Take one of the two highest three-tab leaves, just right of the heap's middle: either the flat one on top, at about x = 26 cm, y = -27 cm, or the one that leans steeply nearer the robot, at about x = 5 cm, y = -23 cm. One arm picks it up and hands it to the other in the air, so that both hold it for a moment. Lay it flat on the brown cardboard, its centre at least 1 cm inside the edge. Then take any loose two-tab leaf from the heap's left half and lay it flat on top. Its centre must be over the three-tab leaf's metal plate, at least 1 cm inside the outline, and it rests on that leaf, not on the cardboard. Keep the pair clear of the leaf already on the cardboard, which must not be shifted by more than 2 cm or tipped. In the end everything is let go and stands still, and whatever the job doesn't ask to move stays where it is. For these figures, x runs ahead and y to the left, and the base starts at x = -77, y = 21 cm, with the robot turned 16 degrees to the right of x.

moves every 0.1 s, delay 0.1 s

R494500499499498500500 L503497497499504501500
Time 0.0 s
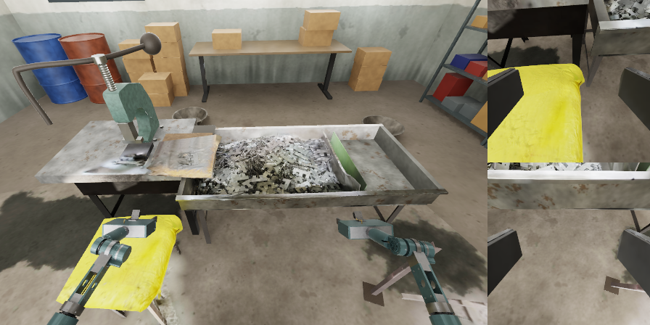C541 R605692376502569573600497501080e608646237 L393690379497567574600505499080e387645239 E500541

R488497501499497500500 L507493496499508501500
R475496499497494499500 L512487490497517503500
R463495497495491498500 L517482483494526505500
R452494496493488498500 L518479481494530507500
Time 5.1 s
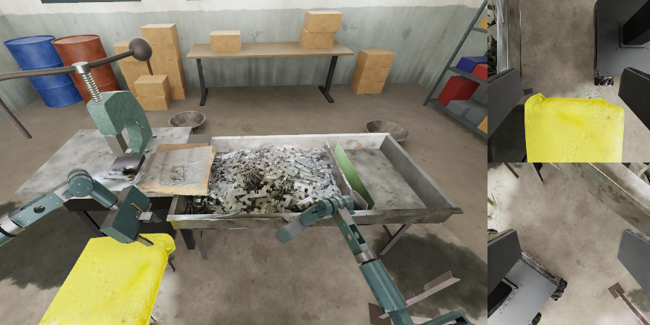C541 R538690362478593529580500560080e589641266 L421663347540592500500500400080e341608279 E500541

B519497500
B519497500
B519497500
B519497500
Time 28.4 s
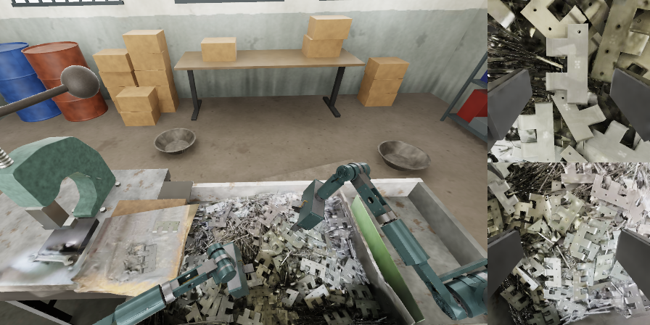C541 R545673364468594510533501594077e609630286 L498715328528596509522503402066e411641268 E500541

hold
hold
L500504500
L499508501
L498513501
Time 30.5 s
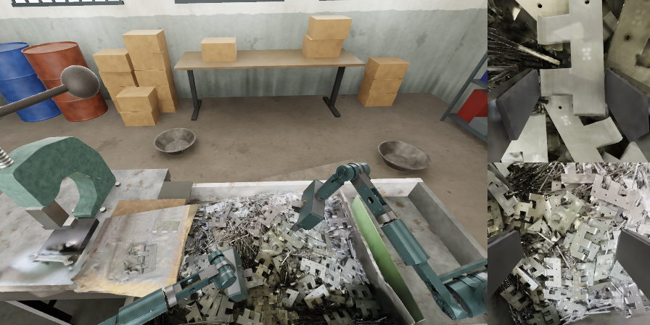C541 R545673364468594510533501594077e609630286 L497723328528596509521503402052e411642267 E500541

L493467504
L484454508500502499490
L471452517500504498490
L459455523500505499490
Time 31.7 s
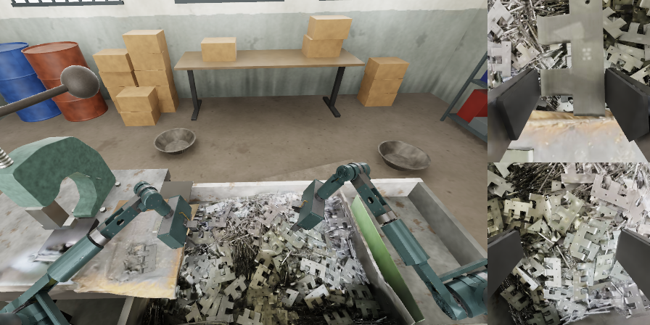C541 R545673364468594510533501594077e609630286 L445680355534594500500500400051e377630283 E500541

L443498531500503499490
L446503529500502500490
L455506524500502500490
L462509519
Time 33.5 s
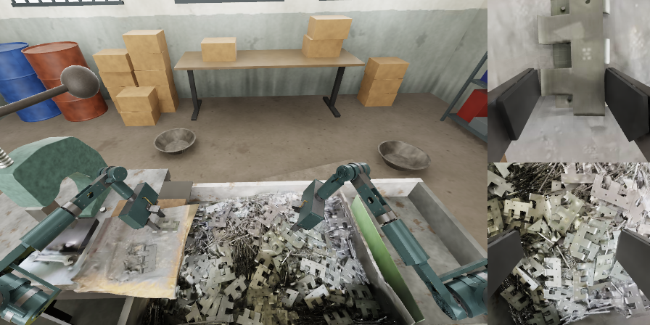C541 R545673364468594510533501594077e609630286 L411688373536593497493499400051e367619291 E500541

hold
hold
hold
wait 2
L500501500500500500514
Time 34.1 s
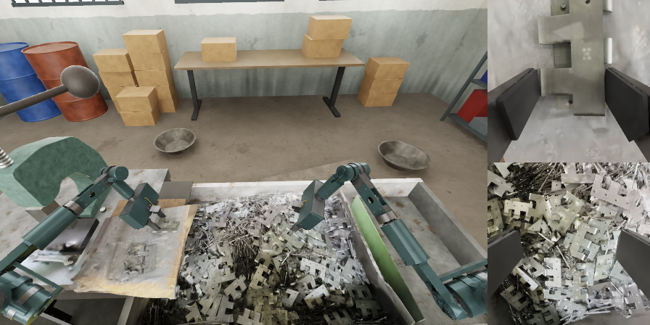C541 R545673364468594510533501594077e609630286 L411689373536593496493499400051e367619292 E500541

L500502500500500500513
L500501500500500499507
hold
L500491500
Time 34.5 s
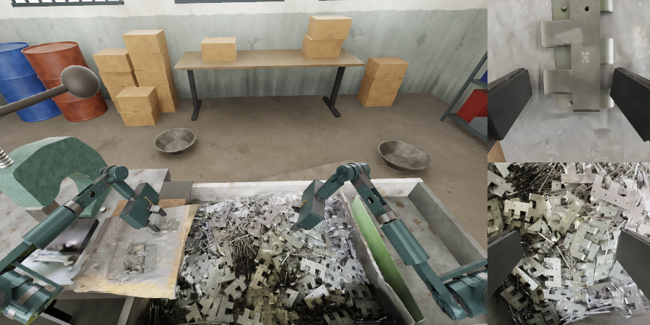C541 R545673364468594510533501594077e609630286 L412688373536593497492499400065e367619292 E500541

L500482500
L501469500501500498511
L500459501501500496511
L499469501500500497507
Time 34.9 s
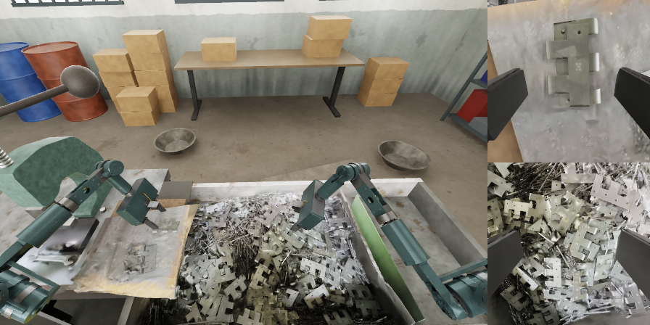C541 R545673364468594510533501594077e609630286 L413676372539592496492500400076e366618292 E500541

L499481501
L500491501
L500498501
hold
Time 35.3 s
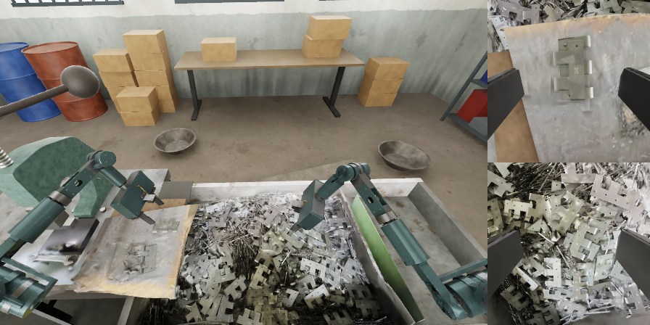C541 R545673364468594510533501594077e609630286 L412672373540592496492500400079e364616293 E500541

hold
hold
hold
hold
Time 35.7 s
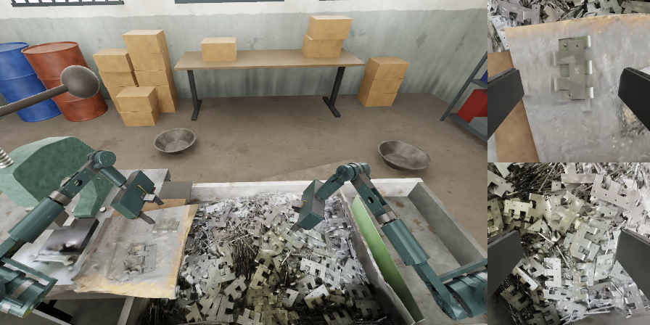C541 R545673364468594510533501594077e609630286 L412671373540592496492500400079e364616293 E500541

hold
hold
hold
hold
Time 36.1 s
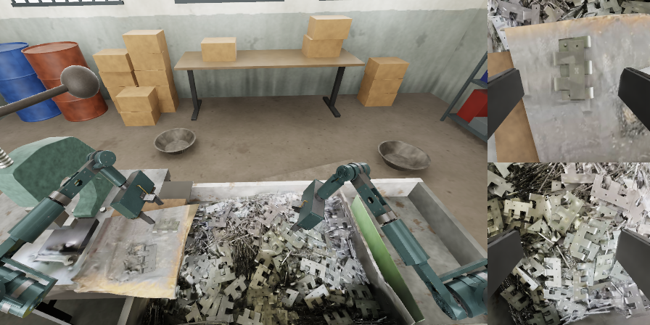C541 R545673364468594510533501594077e609630286 L412671373540592496492500400079e364616293 E500541

hold
hold
hold
hold
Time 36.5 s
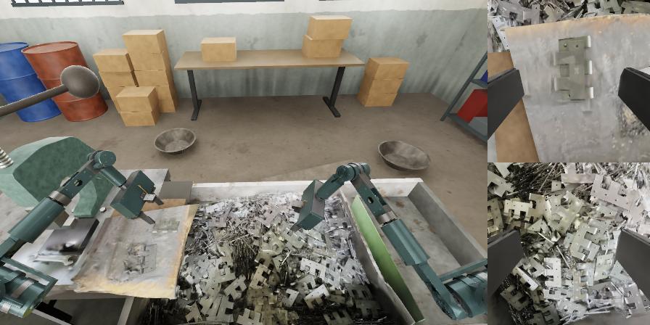C541 R545673364468594510533501594077e609630286 L412671373540592496492500400079e364616293 E500541

done
